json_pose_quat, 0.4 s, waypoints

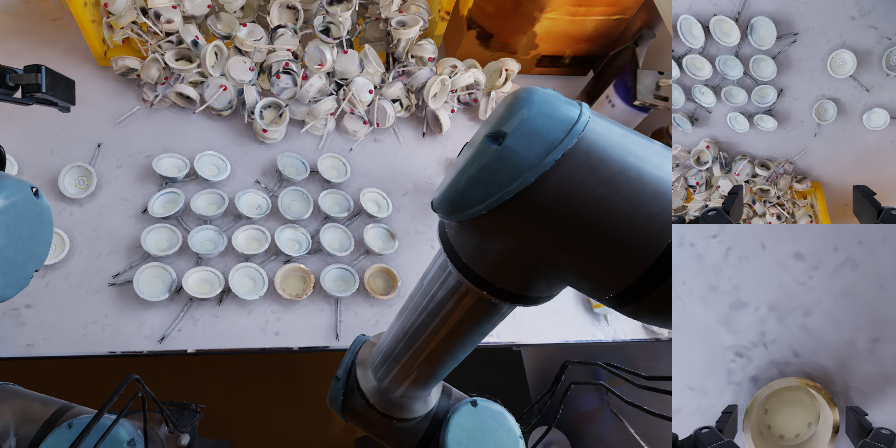R 464 -387 17, 0 0 -100, 71 70 0, 88. L 379 307 416, 47 2 -88, -1 100 2, 88. Camera 1 3 861, 44 -10 -89, -5 -100 8
{"right": {"position": [0.464, -0.387, 0.017], "rotation": [0.000, -0.385, -0.923, -0.001], "gripper": 0.088}, "left": {"position": [0.379, 0.307, 0.416], "rotation": [0.241, -0.003, 0.970, 0.012], "gripper": 0.088}}

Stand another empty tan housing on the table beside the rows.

{"right": {"position": [0.458, -0.373, 0.076]}}
